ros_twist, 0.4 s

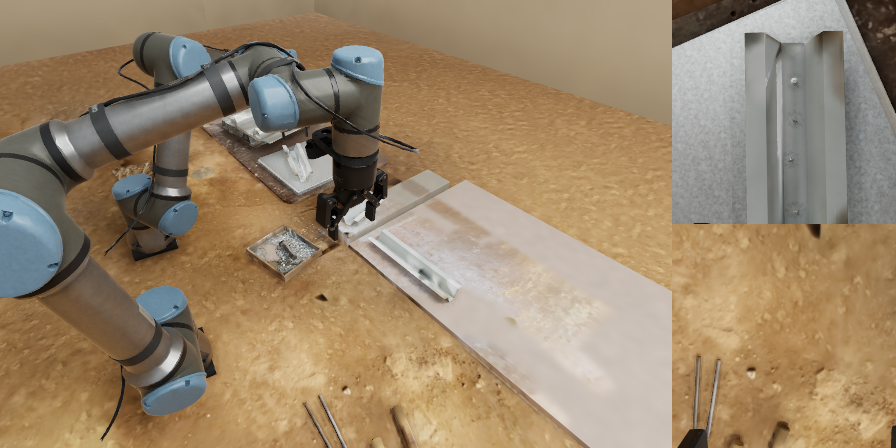R 385 -403 416, 0 0 -100, 98 19 0, 87. L 603 435 158, -3 -18 -98, -98 18 0, 87. Camera 93 -893 909, 35 68 -65, 89 -46 1

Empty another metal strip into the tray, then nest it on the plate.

right_twist: {linear: {x: -0.015, y: -0.007, z: 0.016}, angular: {x: 0.00, y: 0.00, z: 0.00}}
right_gripper: {position: 0.088}
left_twist: {linear: {x: 0.000, y: 0.000, z: -0.002}, angular: {x: 0.00, y: 0.00, z: 0.00}}
left_gripper: {position: 0.087}
